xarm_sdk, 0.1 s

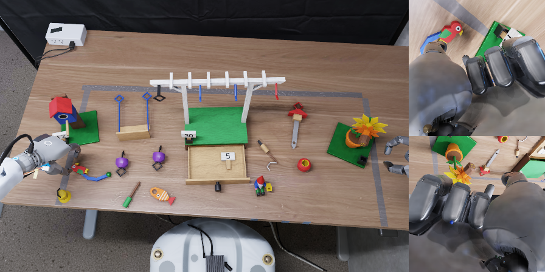R 399 -423 281, 12 52 -85, -95 30 4, 21, tips -45 -151 233, -41 -177 233, -20 -146 137, 1 -146 132, 19 -154 122. L 419 465 79, 1 -2 -100, 99 -14 1, 38, tips -37 146 234, -35 192 235, -8 146 136, 12 148 131, 31 153 121. Camera 26 25 1133, 43 2 -90, 5 -100 0
right.set_servo_cartesian([399.4, -423.5, 280.5, 177.0, 32.0, -108.8])
right.set_gripper_position(188)
right.move_thumb(-44.6, -150.8, 233.3)
right.move_index(-41.3, -176.7, 233.2)
right.move_middle(-20.3, -145.7, 137.1)
right.move_ring(0.6, -146.2, 131.6)
right.move_little(19.5, -153.7, 122.0)
left.set_servo_cartesian([419.0, 465.0, 78.7, 179.5, 1.3, 82.1])
left.set_gripper_position(333)
left.move_thumb(-36.6, 146.1, 233.6)
left.move_index(-35.2, 192.4, 234.5)
left.move_middle(-7.8, 146.1, 136.2)
left.move_ring(12.4, 147.9, 130.5)
left.move_little(31.0, 153.5, 120.7)

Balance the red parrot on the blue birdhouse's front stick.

right.set_servo_cartesian([399.3, -423.7, 280.3, 177.1, 32.0, -108.8])
right.set_gripper_position(198)
right.move_thumb(-44.3, -151.6, 232.9)
right.move_index(-41.1, -176.2, 233.0)
left.set_servo_cartesian([421.2, 471.7, 76.5, 179.6, 7.1, 82.1])
left.set_gripper_position(356)
left.move_thumb(-36.5, 146.3, 233.5)
left.move_index(-34.9, 191.6, 234.3)
left.move_middle(-7.9, 146.2, 136.1)
left.move_ring(12.5, 147.8, 130.6)
